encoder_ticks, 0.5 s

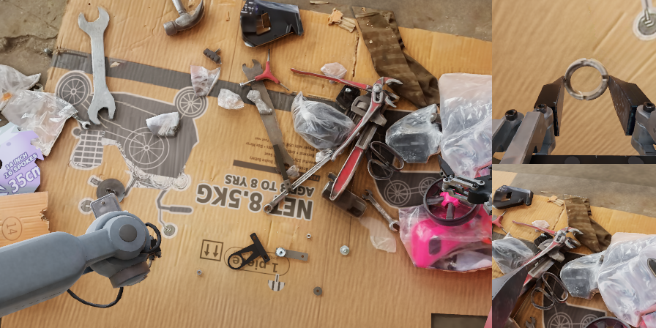R joints -95 54 38 107 28 -20 -13, 418 -322 250, 78 22 -58, 26 -96 -2, 101. L joints 45 -33 45 -104 -124 -1 -59, 206 250 76, -1 5 -100, 50 -87 -5, 38. Camera 126 42 1218, 24 2 -97, 6 -100 0
971,2666,2476,3266,2371,1823,1904,101,2560,1669,2565,861,635,2035,1372,38

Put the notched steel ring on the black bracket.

971,2666,2476,3266,2371,1823,1904,101,2568,1454,2560,878,707,1949,1218,27
